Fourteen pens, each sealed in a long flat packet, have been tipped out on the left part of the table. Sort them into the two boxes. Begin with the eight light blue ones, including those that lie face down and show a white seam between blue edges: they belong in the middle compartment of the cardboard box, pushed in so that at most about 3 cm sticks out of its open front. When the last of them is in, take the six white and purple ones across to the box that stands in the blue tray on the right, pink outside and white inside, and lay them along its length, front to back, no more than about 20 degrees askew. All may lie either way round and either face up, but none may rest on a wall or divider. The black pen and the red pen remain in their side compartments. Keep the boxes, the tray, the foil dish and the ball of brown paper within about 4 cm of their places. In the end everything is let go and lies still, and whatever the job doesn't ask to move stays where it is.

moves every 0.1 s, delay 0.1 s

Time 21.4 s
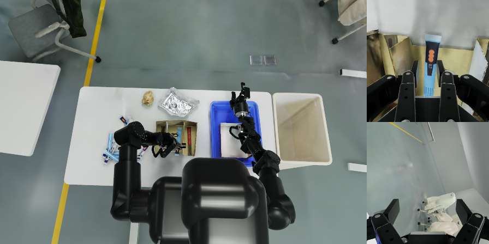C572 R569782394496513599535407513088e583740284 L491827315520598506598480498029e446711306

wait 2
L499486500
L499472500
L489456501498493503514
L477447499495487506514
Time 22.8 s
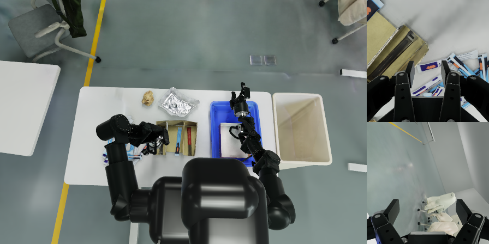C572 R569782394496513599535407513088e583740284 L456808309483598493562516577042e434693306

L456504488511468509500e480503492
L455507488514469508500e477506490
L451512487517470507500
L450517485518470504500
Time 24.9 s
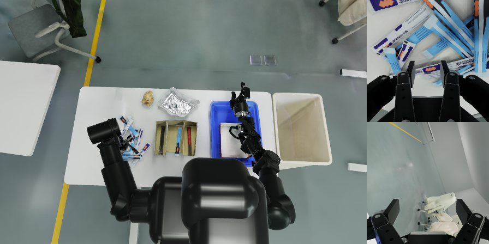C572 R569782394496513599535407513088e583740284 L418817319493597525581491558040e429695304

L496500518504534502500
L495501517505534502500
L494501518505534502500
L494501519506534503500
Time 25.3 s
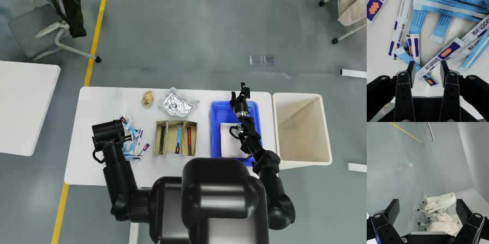C572 R569782394496513599535407513088e583740284 L416816326505594532599491511040e430699304

L494501521508534504500e490514494
L493502521508533505500e486515492
L489500520508525504500
L490501517506518503500
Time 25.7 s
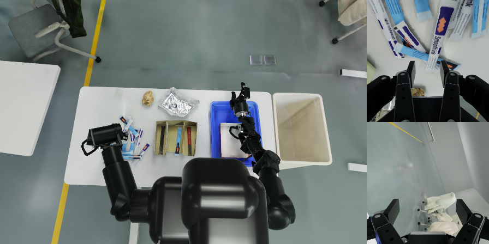C572 R569782394496513599535407513088e583740284 L413816335517591539594498465040e428704303

L494502508503509502500
L497501501
L499501498
hold
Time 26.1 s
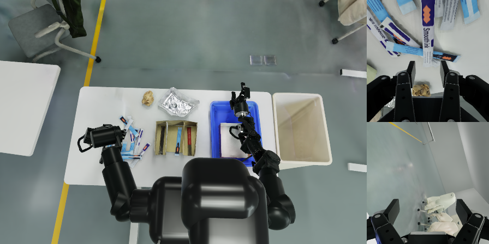C572 R569782394496513599535407513088e583740284 L412817338518590540591500458040e426708301

hold
L500516499498500497500
L501531499496499493500
L500537495497499495500
L499536492
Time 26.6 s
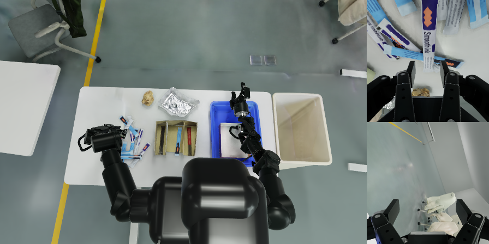C572 R569782394496513599535407513088e583740284 L412825339523590538591494459040e424716297

L502525493e494526482
L502515495e495514488
L496505498500499500461
L498502499500499500461
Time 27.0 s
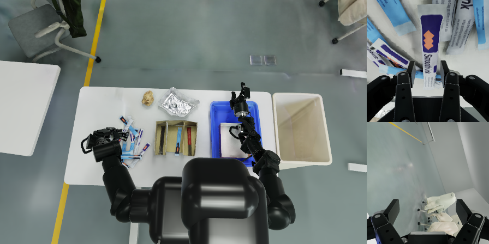C572 R569782394496513599535407513088e583740284 L412832337523590537591493459027e423725292

L500501500500499500474
L500500500500500500481
L501500500500500500481
L501500500500500500481
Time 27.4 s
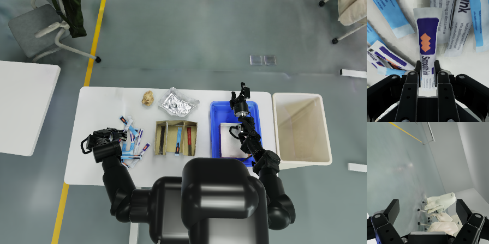C572 R569782394496513599535407513088e583740284 L412832337523590537591494459020e423724292

L501492500
L501484500
L508471493500506501490
L517464485500511502490
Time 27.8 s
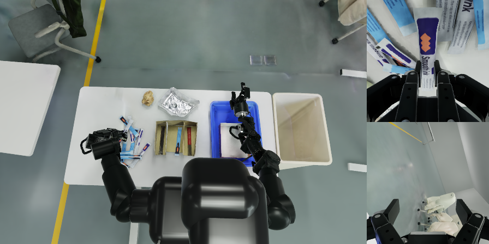C572 R569782394496513599535407513088e583740284 L414827334524590535589494455020e424718296

L534474471500519503490
L548488460500527504490e515471515
L556498451498532502490e519484512
L553497454500533501490
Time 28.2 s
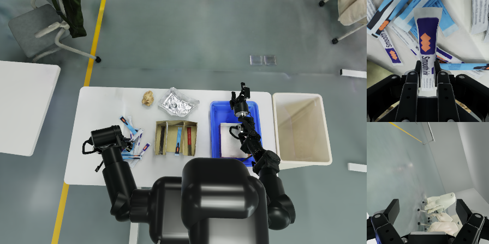C572 R569782394496513599535407513088e583740284 L429821317530592524567497426020e430706303

L552499451501534500490
L557499450500535498490e521498507
L553499449501532497490
L553500449502529497490
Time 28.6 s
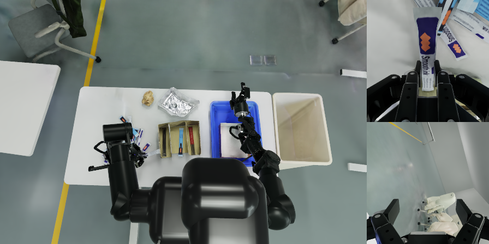C572 R569782394496513599535407513088e583740284 L449821297539592509525499403020e439707306

L539518461501522497490
L524535475500516498490e495532490
L509533488500507499490e478525489
L496522496
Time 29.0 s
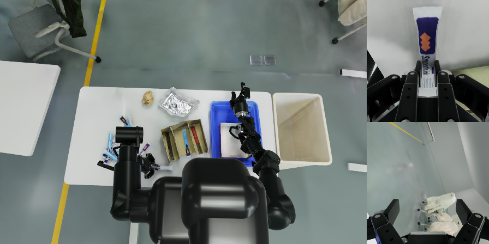C572 R569782394496513599535407513088e583740284 L461831286543590500501500400020e444714305

L496511499500499500517
L499504498500500500517e485501496
L500501499500500500514e486498497
L495500501
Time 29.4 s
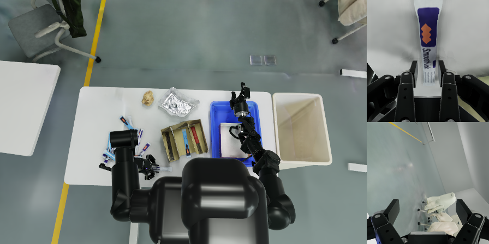C572 R569782394496513599535407513088e583740284 L460834286543590500501500400035e440718303

L498500500
hold
hold
hold
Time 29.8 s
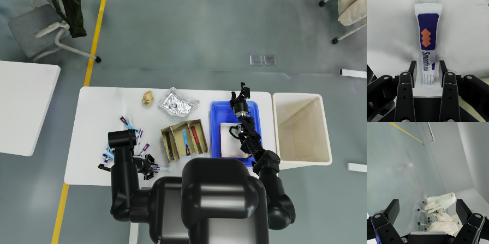C572 R569782394496513599535407513088e583740284 L460834286543590501501500400036e438715303

L500486500
L500472501
L497453505500498501508e483452507
L496439508500497501508e477436503
L487450524497484504505
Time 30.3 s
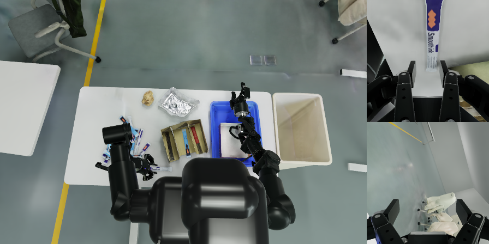C572 R569782394496513599535407513088e583740284 L460817284543590499503498400042e435703305

L479467537493472508500
L477484538493469509500
L480493535494469508500e485482492
L480498531494469507500e485490492
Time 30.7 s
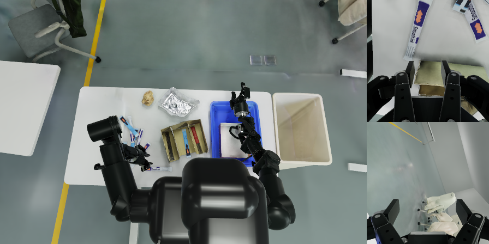C572 R569782394496513599535407513088e583740284 L452809297530595504545490411043e430688304

L479499530495468507500
L481499528496468507500
L483499527497467506500
L482499526499467506500
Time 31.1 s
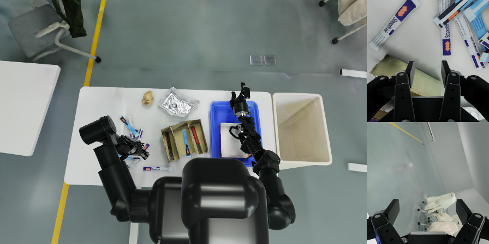C572 R569782394496513599535407513088e583740284 L445808308517598509582491444043e426685302

L482500525499468506500
L482501523500467506500
L482501524501467505500
L481502523502467504500
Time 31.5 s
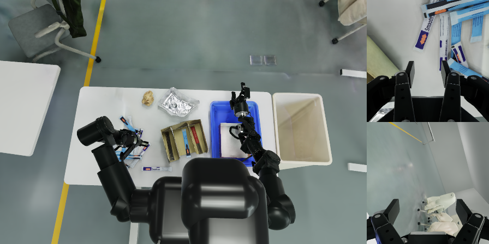C572 R569782394496513599535407513088e583740284 L439808319503599514599498489043e424686301

L481504525503467504500
L480507525504468504500
L480509526505468504500
L479513527506468504500
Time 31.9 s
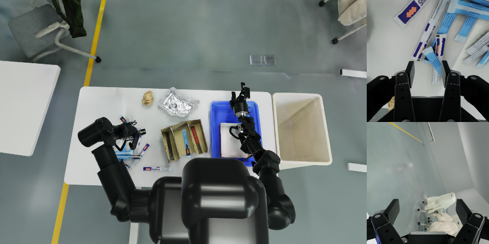C572 R569782394496513599535407513088e583740284 L431810331490598518593503538043e424691301

L478516529507468503500
L481516524506475502500e503527501
L483515519505483502500
L490510509502491501500
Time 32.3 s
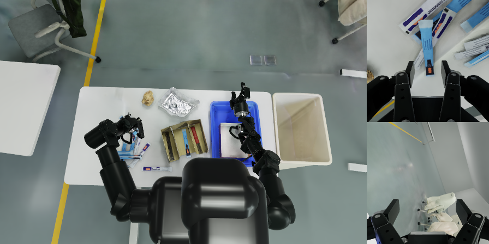C572 R569782394496513599535407513088e583740284 L423816343479595521572500569043e425699302

L498504502
hold
hold
hold
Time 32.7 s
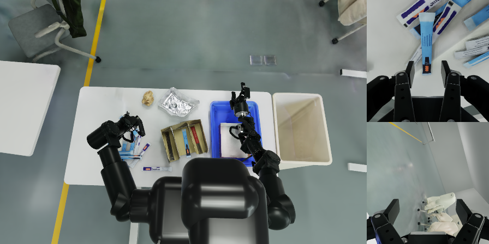C572 R569782394496513599535407513088e583740284 L423817344478595521571501571043e426704302

hold
L500516500
L500531500
L501537495
L503534495
L502523496
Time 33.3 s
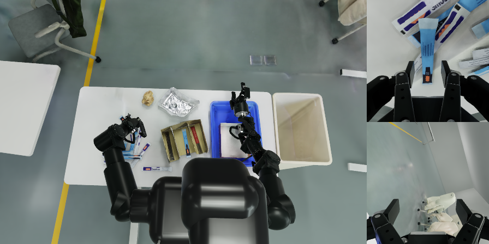C572 R569782394496513599535407513088e583740284 L422828344478595521571500571043e429712301

L502514497
L501506499500500500460
L501503499500500500460
L501501500501500500471
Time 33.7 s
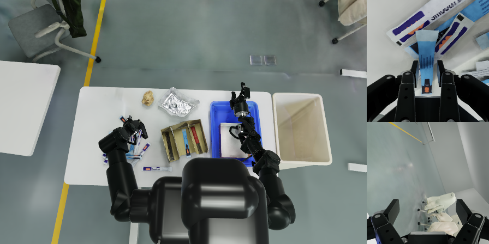C572 R569782394496513599535407513088e583740284 L423832344478595521571501571020e431717300

L500501500501500500481
L500501499500500500481
L500501499500500500481
L500491499
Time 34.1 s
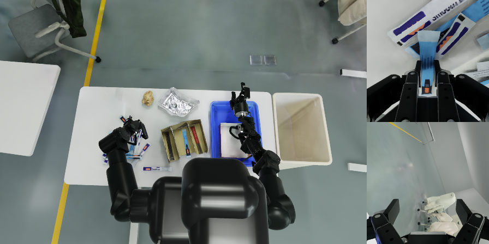C572 R569782394496513599535407513088e583740284 L423832344478595522571500571020e430715301

L500481499
L497460504
L496445505
L496447507
